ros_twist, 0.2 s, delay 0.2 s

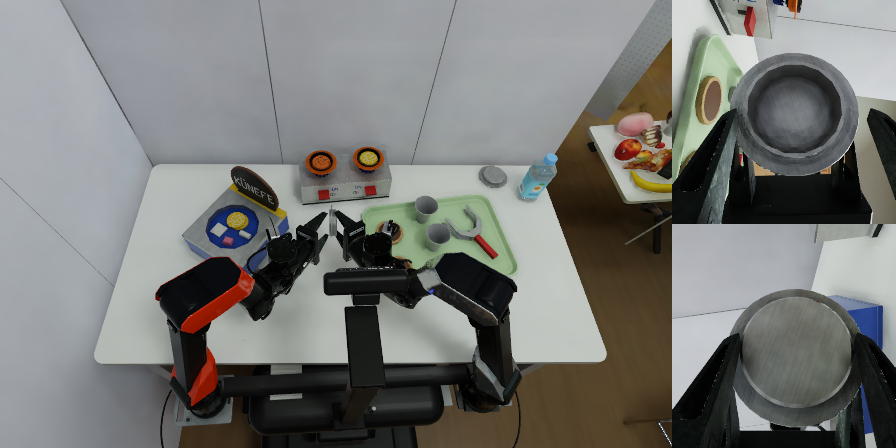R 344 18 138, 83 53 -16, -18 -1 -98, 65. L 332 46 144, 83 -54 -13, 17 2 99, 77. Camera -169 40 955, 53 -2 -85, -1 -100 1

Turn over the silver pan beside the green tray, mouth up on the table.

right_twist: {linear: {x: 0.000, y: 0.000, z: 0.000}, angular: {x: 0.00, y: 0.00, z: 0.00}}
right_gripper: {position: 0.043}
left_twist: {linear: {x: 0.010, y: -0.005, z: 0.007}, angular: {x: -0.01, y: -0.01, z: 0.01}}
left_gripper: {position: 0.073}
